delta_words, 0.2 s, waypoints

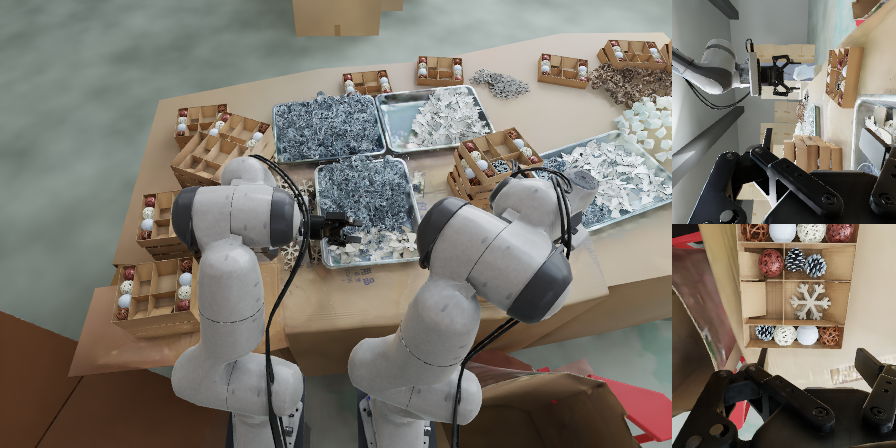R 515 997 530, 0 100 0, 13 0 99, 88. L 56 971 596, 99 0 -14, 0 100 -1, 88. Camera 1142, -2 84 54, 100 2 0

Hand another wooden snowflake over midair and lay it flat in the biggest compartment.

done
